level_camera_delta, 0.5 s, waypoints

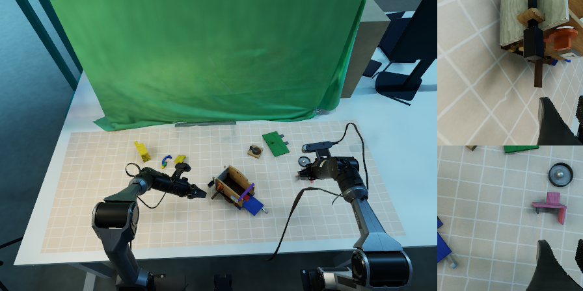R 310 837 452, -6 90 43, 98 -2 18, 27. L -85 942 417, 78 62 1, 55 -69 -47, 26. Camera 1027, -2 83 56, 100 2 0

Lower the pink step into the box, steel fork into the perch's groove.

R557626543488506500501 L413413476514476558501
